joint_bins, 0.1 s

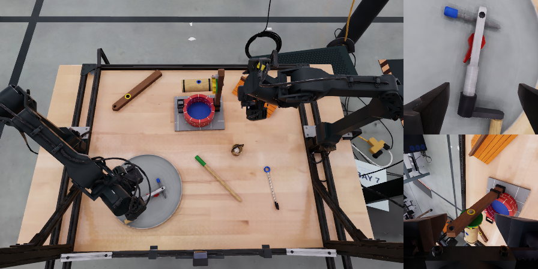R joints -5 80 75 -56 34 -23, 122 -152 247, 60 36 -72, -76 -2 -65, 79. L joints -41 87 53 -37 -10 -77, -192 204 76, -7 -35 -93, -78 -56 27, 61. Camera -304 6 933, 36 -2 -93, -2 -100 2

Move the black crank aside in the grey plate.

128 128 128 128 128 128 255 125 128 128 125 130 131 198
